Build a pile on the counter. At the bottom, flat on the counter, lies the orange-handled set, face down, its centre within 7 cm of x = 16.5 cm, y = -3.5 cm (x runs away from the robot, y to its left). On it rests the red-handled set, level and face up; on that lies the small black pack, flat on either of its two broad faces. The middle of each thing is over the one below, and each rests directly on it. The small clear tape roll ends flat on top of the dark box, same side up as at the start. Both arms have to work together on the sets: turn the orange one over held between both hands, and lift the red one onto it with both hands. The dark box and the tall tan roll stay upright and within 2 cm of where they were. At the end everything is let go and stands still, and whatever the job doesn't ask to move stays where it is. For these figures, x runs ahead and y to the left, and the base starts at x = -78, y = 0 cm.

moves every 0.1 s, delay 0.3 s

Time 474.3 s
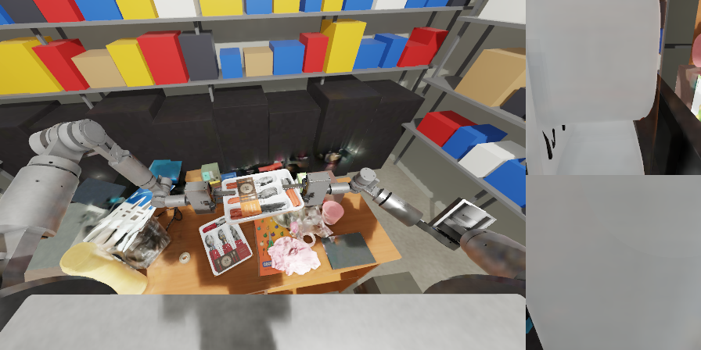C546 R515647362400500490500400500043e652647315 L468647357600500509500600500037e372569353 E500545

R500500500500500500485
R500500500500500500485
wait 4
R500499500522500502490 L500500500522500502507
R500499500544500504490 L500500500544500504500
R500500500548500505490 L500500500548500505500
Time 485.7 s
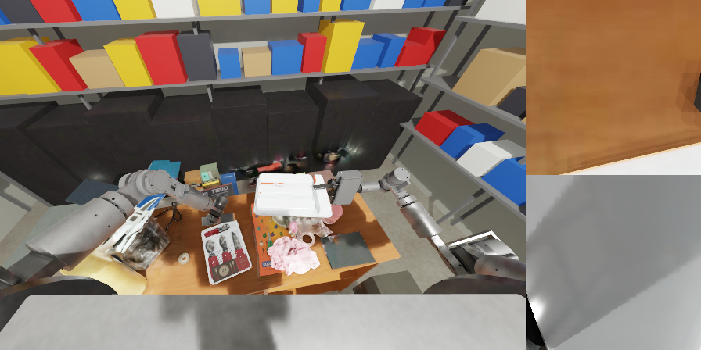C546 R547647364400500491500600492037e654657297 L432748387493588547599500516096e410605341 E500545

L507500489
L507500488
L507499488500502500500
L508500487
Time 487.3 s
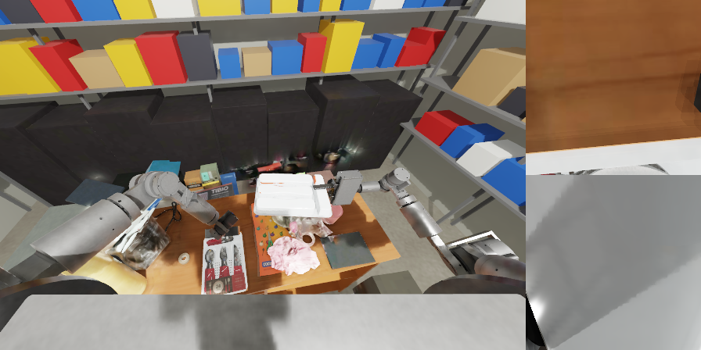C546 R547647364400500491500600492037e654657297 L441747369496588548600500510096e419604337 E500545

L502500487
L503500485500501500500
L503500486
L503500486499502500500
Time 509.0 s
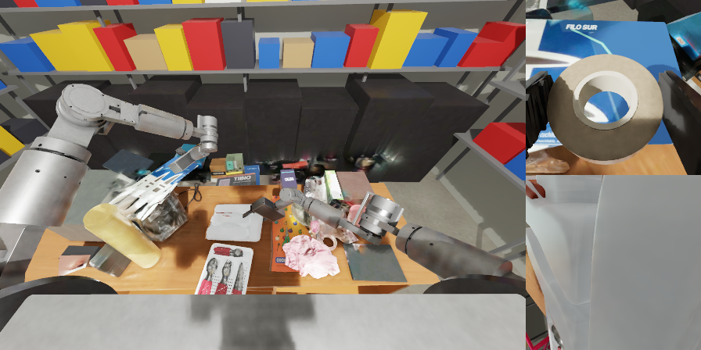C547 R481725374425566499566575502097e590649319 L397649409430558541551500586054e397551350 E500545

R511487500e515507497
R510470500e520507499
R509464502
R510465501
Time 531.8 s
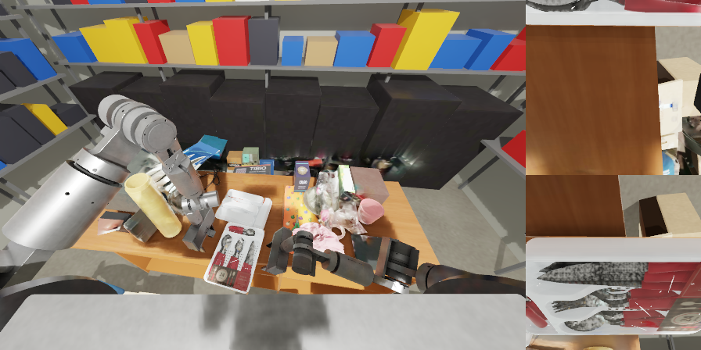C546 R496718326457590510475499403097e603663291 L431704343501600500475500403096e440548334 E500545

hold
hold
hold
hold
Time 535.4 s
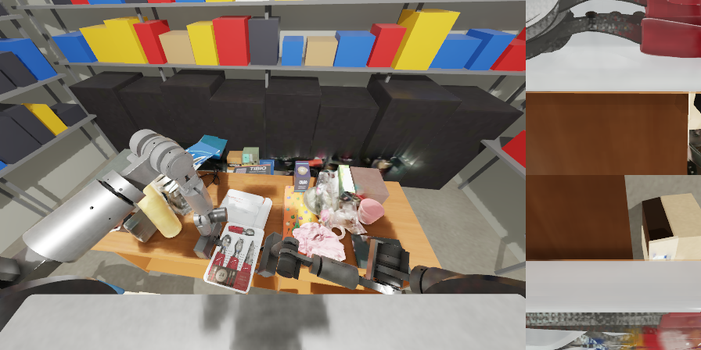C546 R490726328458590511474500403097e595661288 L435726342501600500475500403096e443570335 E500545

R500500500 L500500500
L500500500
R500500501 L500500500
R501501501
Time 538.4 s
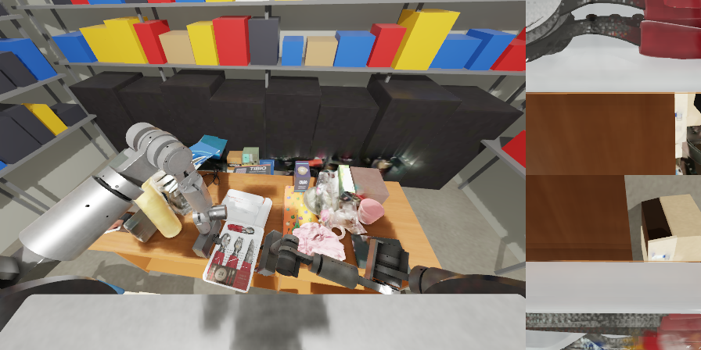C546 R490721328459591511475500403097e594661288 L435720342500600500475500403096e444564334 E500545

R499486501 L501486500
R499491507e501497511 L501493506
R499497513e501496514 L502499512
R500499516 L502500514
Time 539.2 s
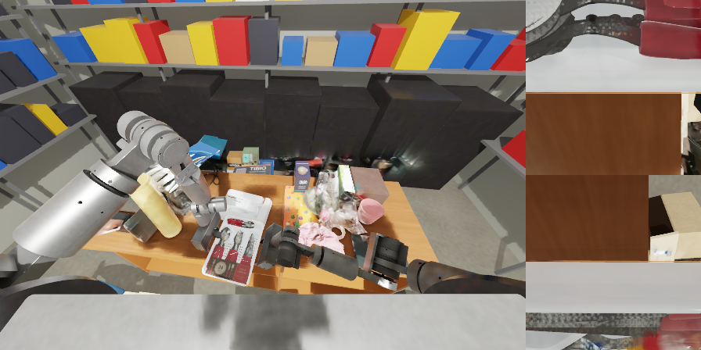C546 R490714333459591511475500403097e593659294 L435713348500600500475500403096e444558333 E500545

R499499513 L502501512
R499499513 L502500512
R500499514 L501500513
R500499515 L501501514
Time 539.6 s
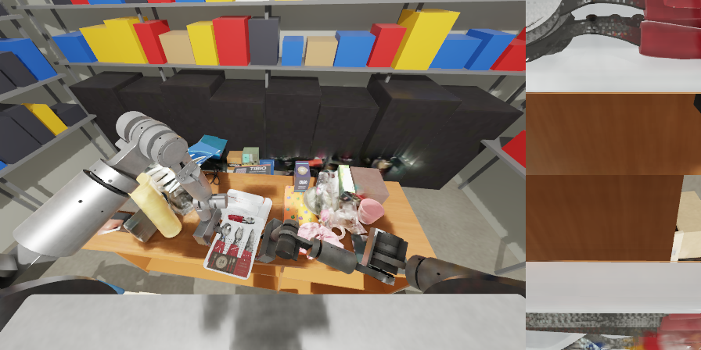C546 R490714339459591511474500403097e593657297 L436713353500600500475500403096e443559334 E500545

R499499515 L502501513
R499499515 L502501513
R500499515 L502501514
R500499515 L502501514
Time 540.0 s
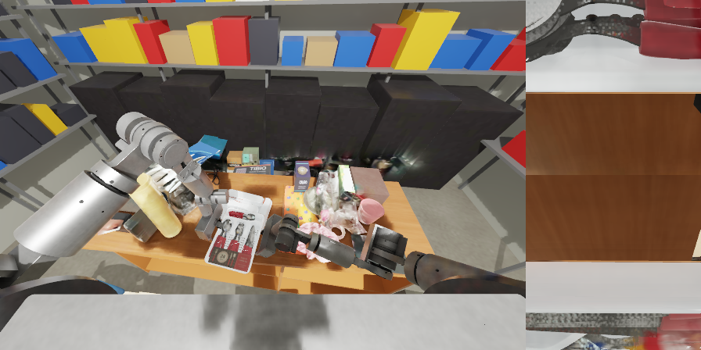C546 R491714345459591511475500403097e592656300 L436713359500600500475500403096e443560335 E500545

R499499513 L501500512
R499499513 L501500511
R499499514 L502501513
R499499515e494496503 L502501514
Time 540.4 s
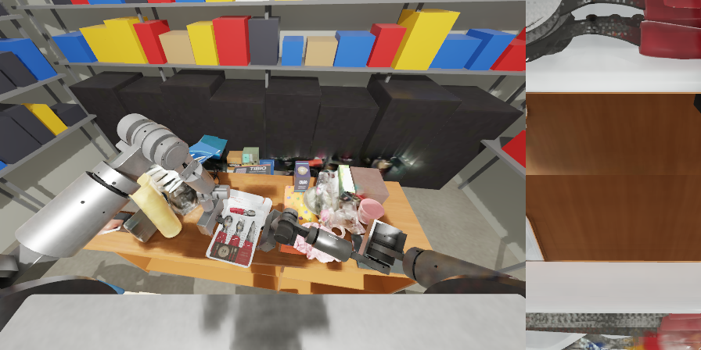C546 R491714350459591511475500403097e591654304 L437713365500600500475500403096e443562335 E500545

R499499515e493496502 L501501513
R499499514 L501501513
R499499514 L501501513
R499499514 L502501513e503509498
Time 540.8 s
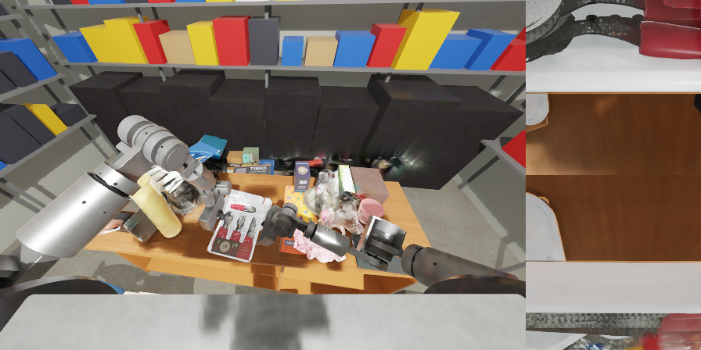C546 R491714356459591511475500403097e590652306 L437713371500600500475500403096e442564336 E500545

R499498512 L502501512e504508498
R499498513 L501501512
R499499514 L501501513
R499499514 L502501513
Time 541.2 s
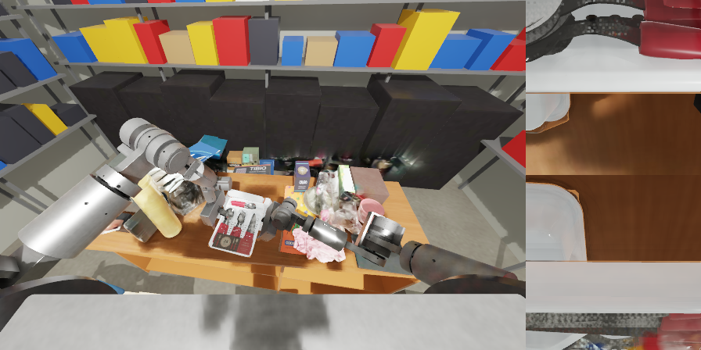C546 R492714362459591511475500403097e589650309 L437713376500600500475500403096e442567337 E500545

R499499515 L502501513
R499499515 L501501513
R499499514 L501501514
R499499514 L502501514e502511499
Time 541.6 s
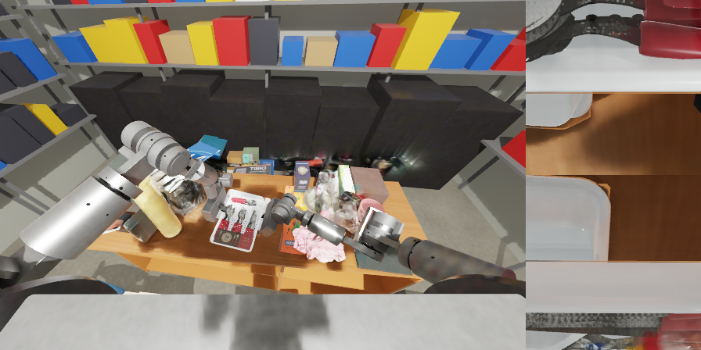C546 R492714368459591511475500403097e587647312 L438713382500600500475500403096e441570337 E500545

R499499512 L502501511e503511498
R499499512 L501501511
R499499514 L501501513
R499498514 L502501513
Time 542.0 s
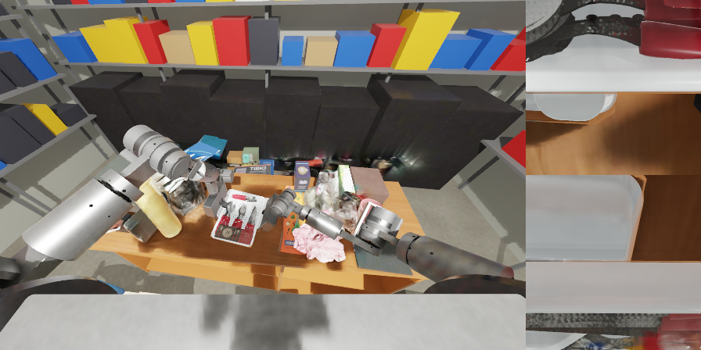C546 R492714374459590511475500403097e585644315 L438713388500600500475500403096e440574338 E500545

R500498514 L502501513
R499499515 L501501513
R499499514 L501501513e500514499
R499498512 L502501512e501515498
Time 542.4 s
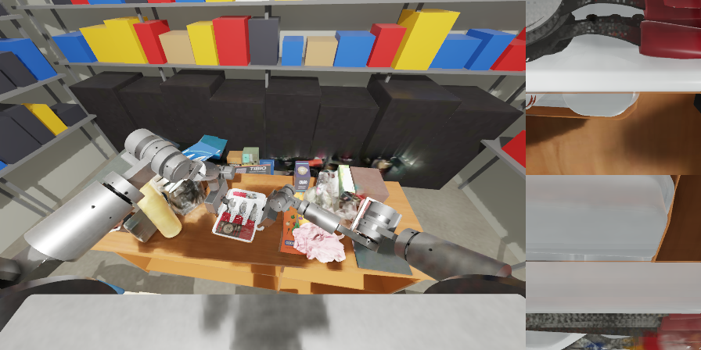C546 R492714379459590511475500403097e583641318 L438713394500600500475500403096e439578339 E500545

R499499511 L502501510
R499499508 L501501506
R499500507 L501502506
R499502508e490494500 L501503507
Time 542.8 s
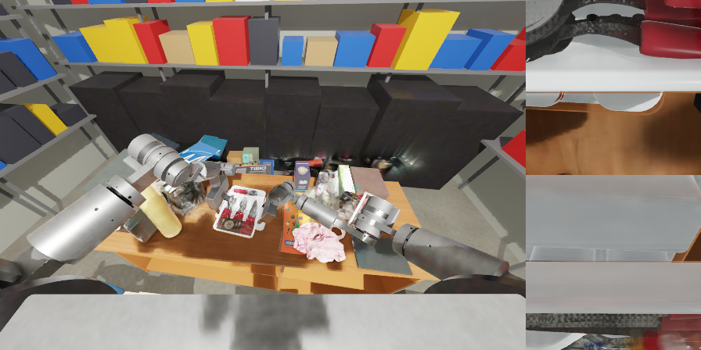C546 R493714385459590511475500403097e581637320 L438713399500600500475500403096e437583339 E500545

R499502508e490493499 L501504506
R498501506 L501504506e500514497
R498501506 L501504505e501514497
R499501505 L501504505
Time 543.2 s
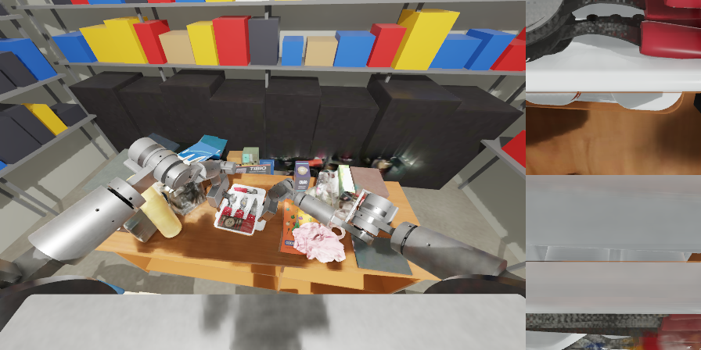C546 R493715387459590511475500403097e578635321 L439714401500600500475500403096e436586340 E500545

R499501505 L501503504
R499501505 L501502503
R499500504 L501502503
R499500504 L501502503
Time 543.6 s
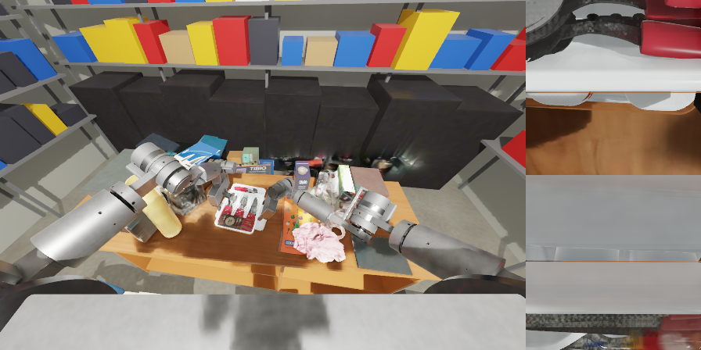C546 R493716389459590511475500403097e576632321 L438715404500600500475500403096e435590340 E500545

R498501503 L501502503
R498501503 L502502502
R499500503 L501502502e501509497
R499499503 L501502502e501509497
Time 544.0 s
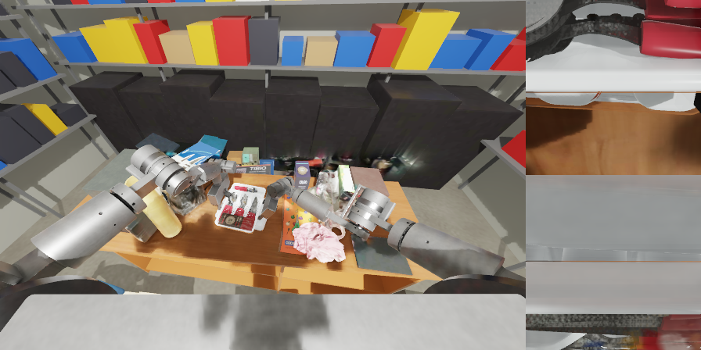C546 R493716391459590511475500403097e574630322 L439715405500600500475500403096e434593340 E500545

R499500502 L501502502
R499500502 L501502502
R499500503 L501502502
R499500503 L501501501
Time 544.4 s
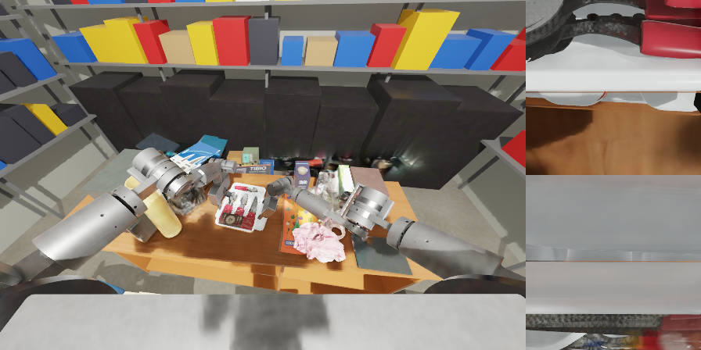C546 R493717392459590511475500403097e572628323 L439716407500600500475500403096e433596339 E500545

R498500502 L501501501
R498500502 L501502502
R499500503 L501502502
R499500503 L502502502
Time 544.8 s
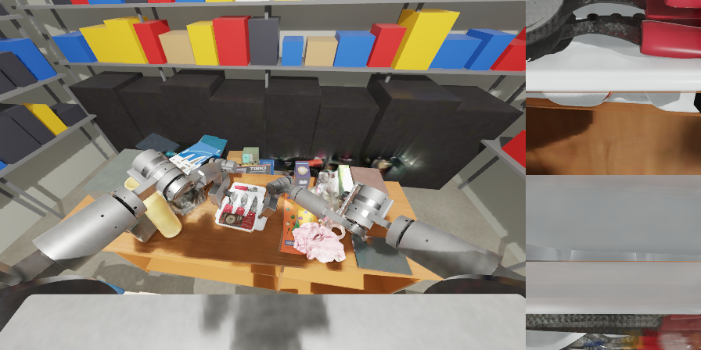C546 R493717393459590511475500403097e571627323 L439716407500600500475500403096e432598340 E500545

R499500502 L502501501
hold
hold
hold
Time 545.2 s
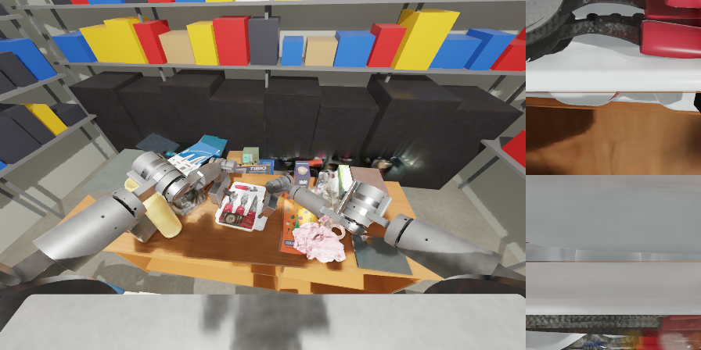C546 R493717394459590511475500403097e569625323 L439717408500600500475500403096e431599340 E500545

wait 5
R501500500 L498501500
R504500499 L496502501
R506500499 L495501501
R507502499 L494501501
R510479498 L497489501
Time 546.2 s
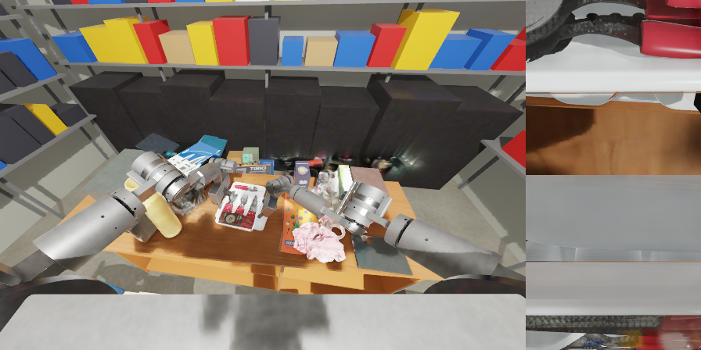C546 R493716394458590511475500403097e571627323 L438717408500600500475500403096e431599340 E500545

R512456498 L500477500
R515450500 L501471501
R513449499 L501471501
R508472500 L501484501
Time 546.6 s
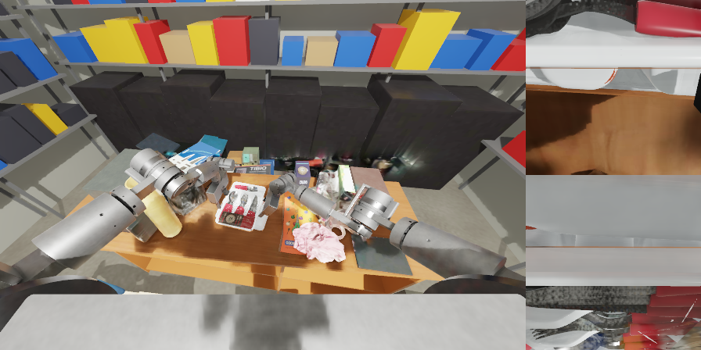C546 R496707393458590511475500403097e580632324 L436712408500600500476500403096e432594341 E500545

R502494502 L501496501
hold
hold
hold
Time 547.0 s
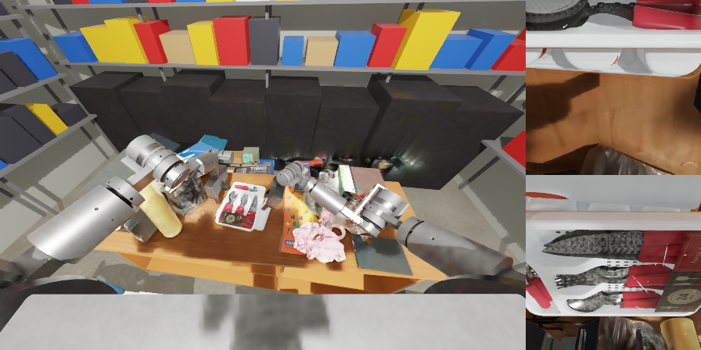C546 R499694392458590511475500403097e587634326 L437705409501600500476500403096e435586341 E500545

L503497505501499499500e500497501
L510485518505496495500e500486503
L519467536511490489500e500470504
L524447552516485485500e500456505
L525428563520481482500e498445504
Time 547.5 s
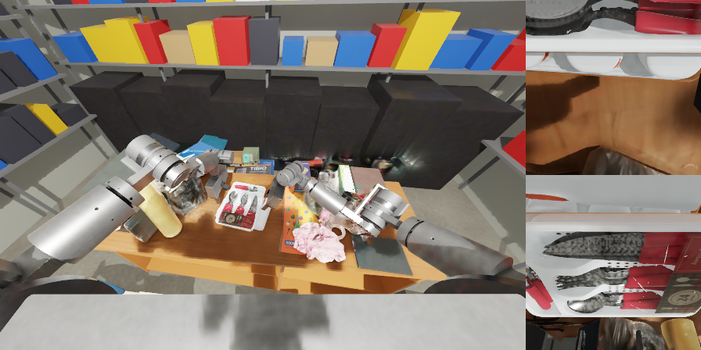C546 R500694392458590511475500403097e587634326 L438704411503600502477502403096e434583341 E500545

L520409570522476479500e495437501
L510393571524473478500e493432496
L496381566525470478500e492428490
L481376554523468478500e490428484
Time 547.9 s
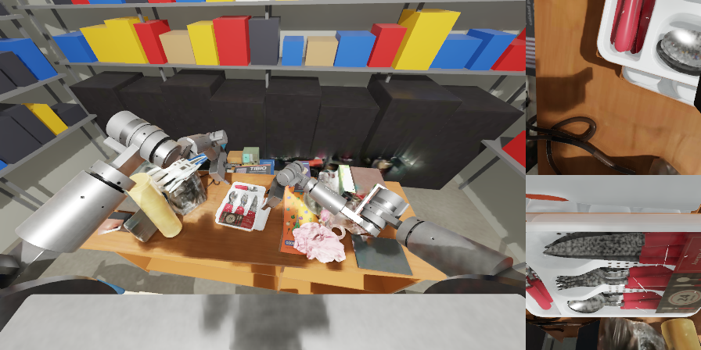C546 R500694392458590511475500403097e587634326 L449673438525590536512534407096e433561342 E500545

L467378539521468479500e488431479
L457387524519469480500e487436475
L452404508515471482500e487444473
L450418496512473485500e488451472
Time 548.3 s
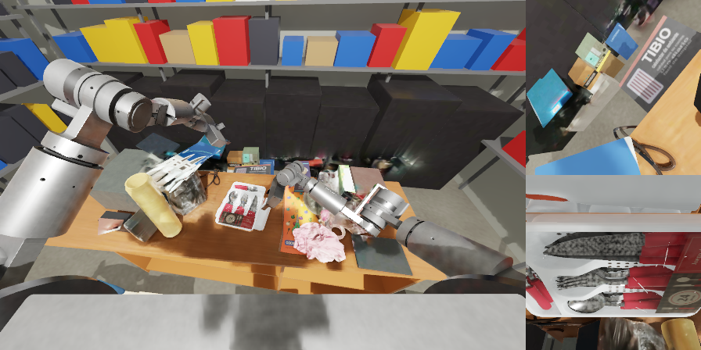C546 R500694392458590511475500403097e587634326 L441621463522561576565549442096e429532336 E500545

L457437489509478488500e490461474
L468457488506484491500e491472480
L481476492503490495500e492483489
L492491497501496498500e495494496
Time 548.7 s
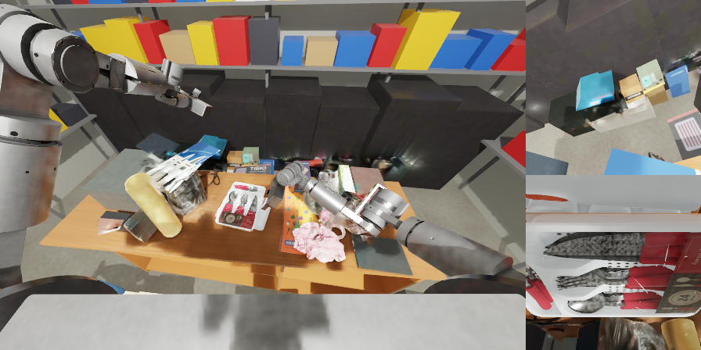C546 R500694392458590511475500403097e587634326 L421586463500542591591538483096e424511327 E500545

hold
hold
hold
hold
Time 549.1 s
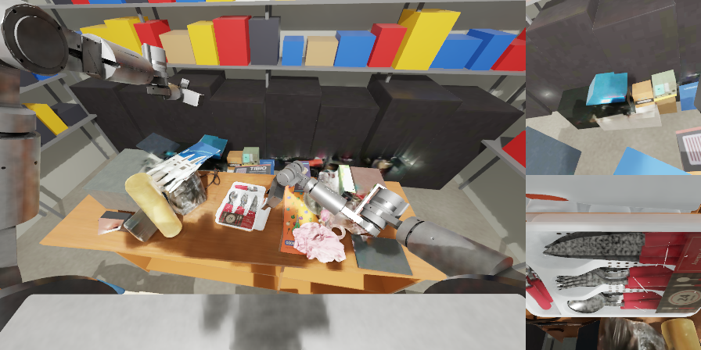C546 R500694392458590511475500403097e587634326 L416580461494540592594534492096e423505322 E500545

B494503500
B489505501
B485507501
B482508502
B480509502
B480509502
B480509502
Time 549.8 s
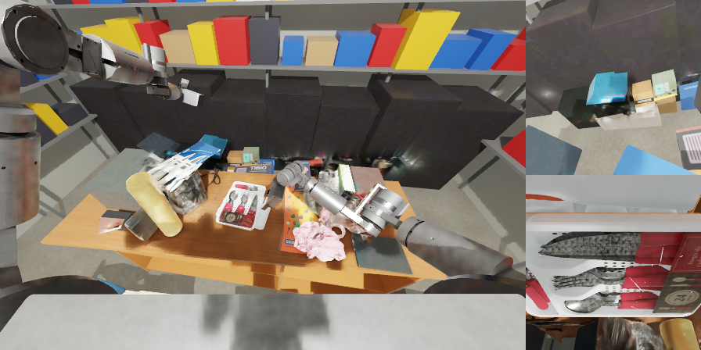C546 R499694391458590511475500403097e586634325 L415580460494540592594534492096e422505321 E500545

B480509502
B480509503
B480509503
B480509503
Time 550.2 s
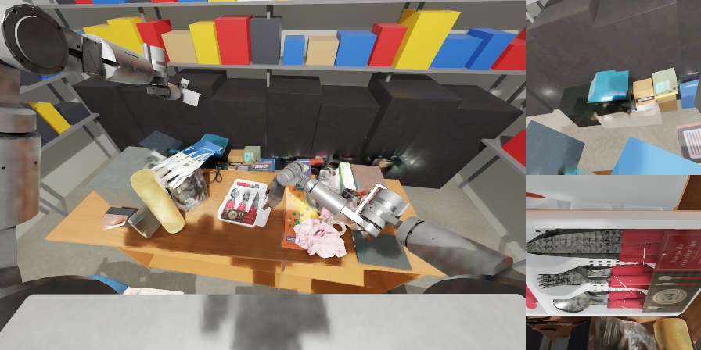C546 R502694391458590510476500403097e590634326 L418580458492540591594534493096e426505320 E500545

B480509503
B480509503
B480509502
B480509502
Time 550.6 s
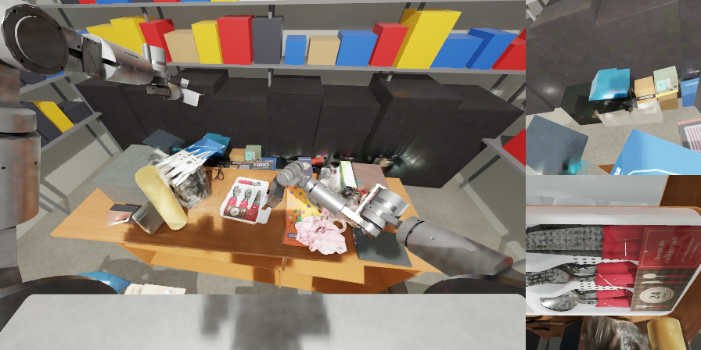C546 R498695387458590511475500403097e585635321 L414581456494540592594534492096e421506318 E500545

B480509502
B480509503
B480509503
B480509503
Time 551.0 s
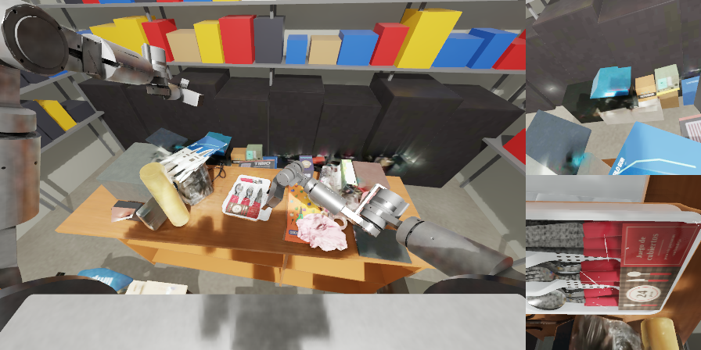C546 R500696389458590511475500403097e587636323 L416582457493540592594534492096e423507319 E500545

B480509503
B480509503
B480509503
B480509502
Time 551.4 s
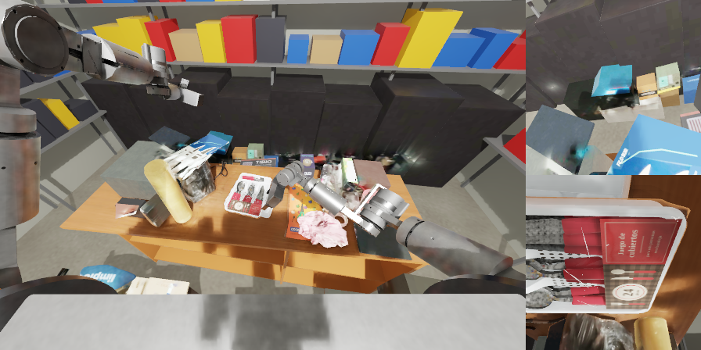C546 R500693385458590511475500403097e587633320 L416579453493540591594534492096e423504315 E500545

B480509502
B480509502
B480509502
B480509503
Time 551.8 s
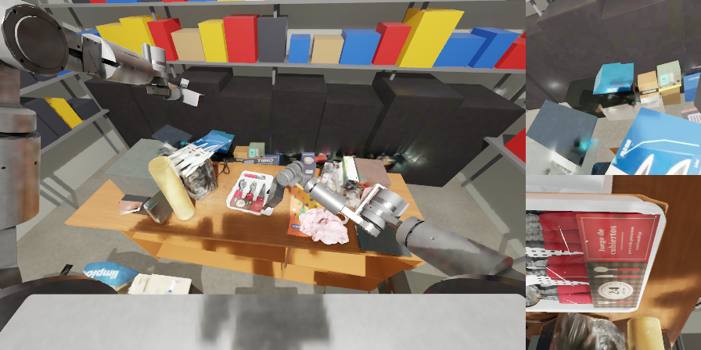C546 R499699389458590511475500403097e587639323 L416584457493540592594534492096e423510319 E500545

B481509503
B481509503
B481509503
B480509502
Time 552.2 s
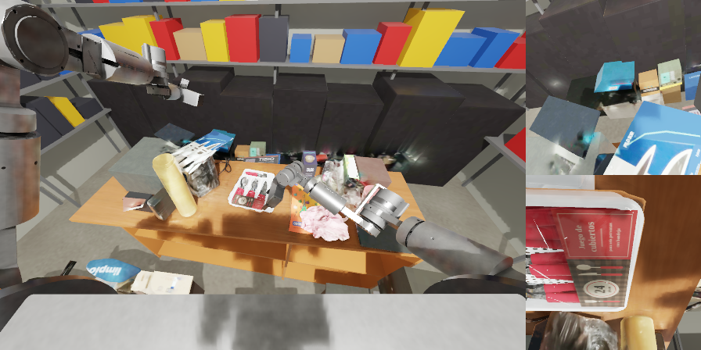C546 R499697388458590511475500403097e586637322 L415582456493540592594534492096e422508318 E500545

B485507502
B489506501
B493504501
hold
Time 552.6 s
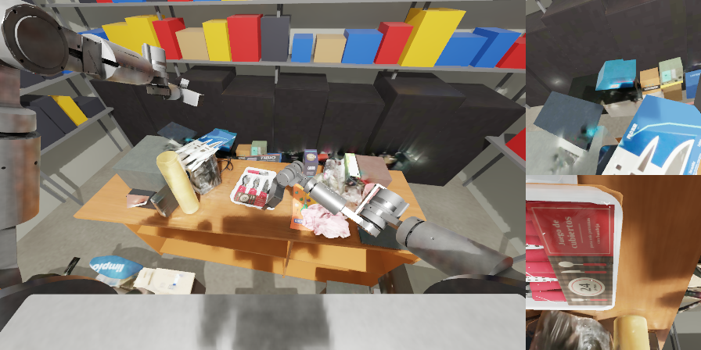C547 R500698389458590511474500403097e587638323 L417584458494540592594534491096e423510320 E500545

hold
hold
L497502500500499498500e500501500
L488506500499496494500e495500503
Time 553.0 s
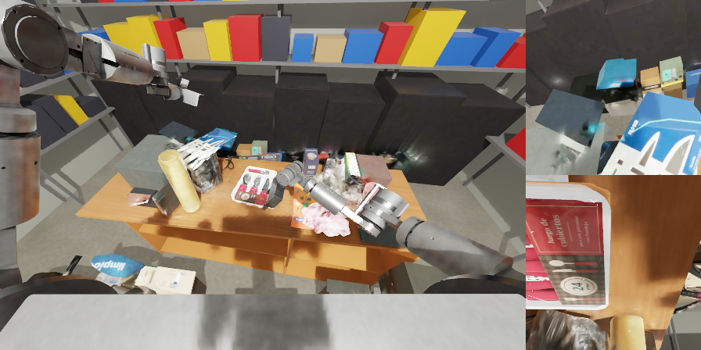C546 R499696391458590511475500403097e587636326 L415582459493540592594534492096e422508321 E500545

L477511500498492488500e484498508
L466517499498488482500e477497512
L456523498497484478500e471498515
L448529495496480474500e459497518
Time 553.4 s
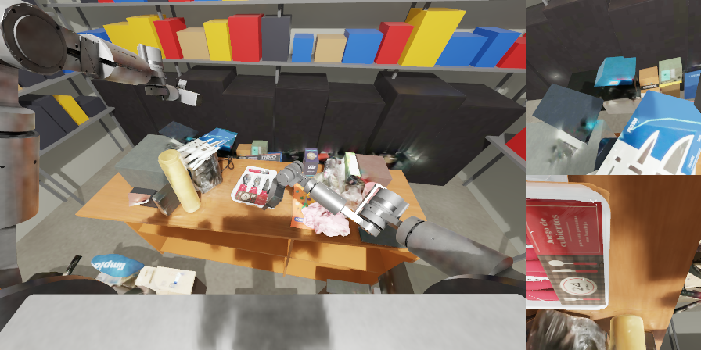C546 R499696391458590511475500403097e587636326 L410584459491542590597524498096e419507323 E500545

L446536492496477471500e454499518
L442543487496473467500e448502520
L442549482495471466500e442504519
L444554476495469465500e440508517
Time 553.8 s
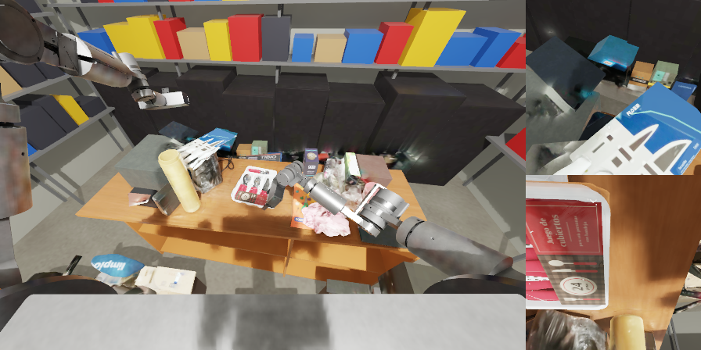C546 R499696391458590511475500403097e587636326 L392594458485550585597491523096e407506329 E500545

L447558470495466464500e439511515
L454561466494464464500e438516512
L460563461494463464500e438519509
L468563457494463466500e439523506
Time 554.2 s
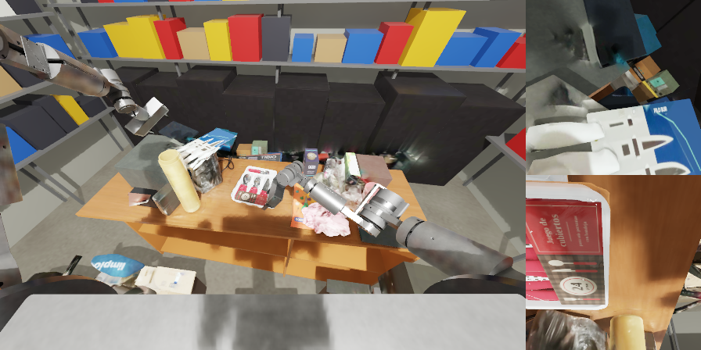C546 R499696391458590511475500403097e587636326 L364619447478568570552447567096e379510337 E500545

L476561455492463468500e441526503
L485558454492463469500e444528500
L492553455492465472500e448529497
L498548457491467475500e453529495
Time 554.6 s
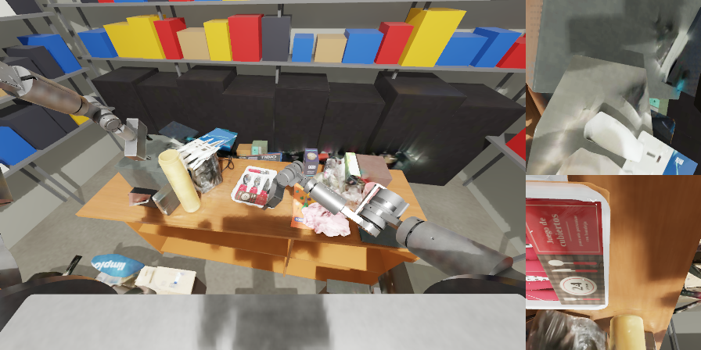C546 R499696391458590511475500403097e587636326 L350646429483585550477447582096e354519340 E500545

L502542460491470478500e459529494
L506535464491474481500e464526493
L508528469492477484500e471523493
L508522475494482487500e477519493
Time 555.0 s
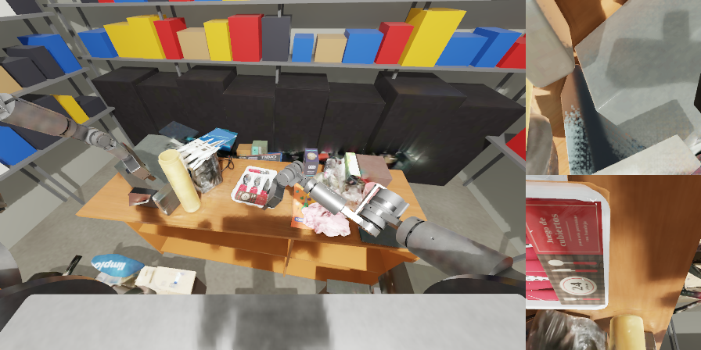C546 R499696391458590511475500403097e587636326 L348667410497594533424476560096e334530338 E500545

L506515483495488491500e484514495
L503508490497493495500e491508497
L501503497499497498500e497503499
hold
